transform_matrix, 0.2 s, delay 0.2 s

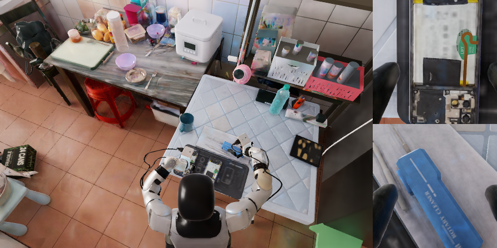R 407 -225 75, 64 39 -66, 50 -86 -2, 82. L 327 46 51, 42 -17 -89, -40 -92 -2, 82. Camera -160 27 1158, 55 1 -83, -1 -100 -2
right matrix: 0.581 0.503 0.640 0.407 0.318 -0.864 0.390 -0.225 0.749 -0.023 -0.662 0.075; gripper: 0.082
left matrix: 0.814 -0.399 0.423 0.327 -0.362 -0.917 -0.168 0.046 0.455 -0.016 -0.890 0.051; gripper: 0.082

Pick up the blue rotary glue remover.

right matrix: 0.587 0.500 0.636 0.406 0.315 -0.865 0.390 -0.227 0.746 -0.029 -0.665 0.057; gripper: 0.083
left matrix: 0.815 -0.401 0.418 0.327 -0.362 -0.916 -0.174 0.047 0.452 -0.010 -0.892 0.044; gripper: 0.083
